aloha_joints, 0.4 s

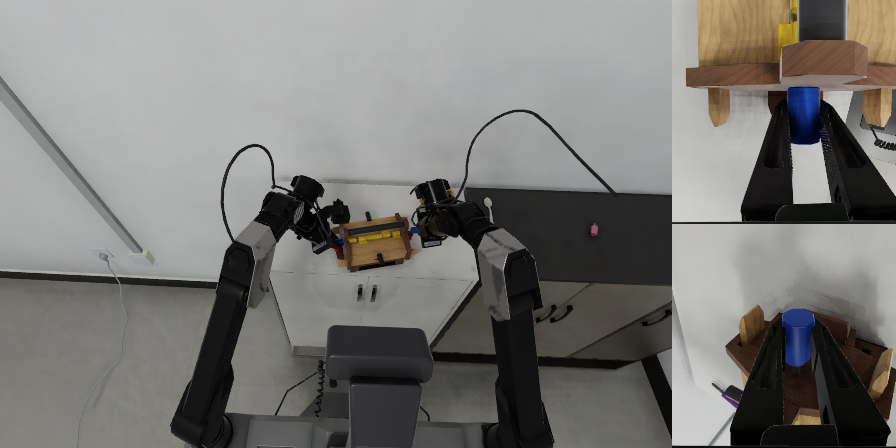R joints 21 131 -114 42 -6 97, 481 -160 79, 47 11 -88, -86 -18 -48, 17. L joints -23 138 -126 53 -29 49, 435 64 74, 11 -58 -81, -97 -22 2, 18. Camera -84 50 927, 56 2 -83, 3 -100 0
[-0.397, 2.406, -2.195, 0.924, -0.501, 0.853, 0.17, 0.371, 2.287, -1.998, 0.737, -0.102, 1.701, 0.16]

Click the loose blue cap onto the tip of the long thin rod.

[-0.397, 2.406, -2.195, 0.924, -0.501, 0.853, 0.05, 0.381, 2.292, -2.006, 0.743, -0.107, 1.710, 0.00]
